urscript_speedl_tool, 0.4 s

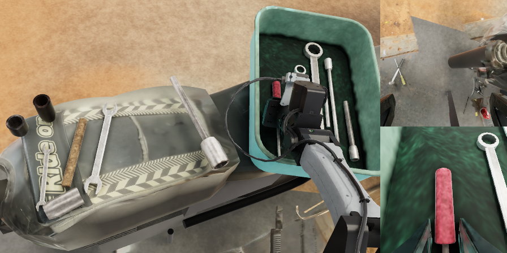R 324 731 465, 7 65 76, 100 -1 -9, 31. L -410 583 119, -13 89 44, 97 2 25, 98. Camera 752, 12 88 46, 99 -13 0

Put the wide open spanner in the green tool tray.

speedl(in_tool([0.117, 0.000, -0.130, 0.00, -0.04, -0.01]), a=5) # right
rq_move(176) # right
speedl(in_tool([0.000, 0.000, 0.000, 0.00, 0.00, 0.00]), a=5) # left
rq_move(0) # left
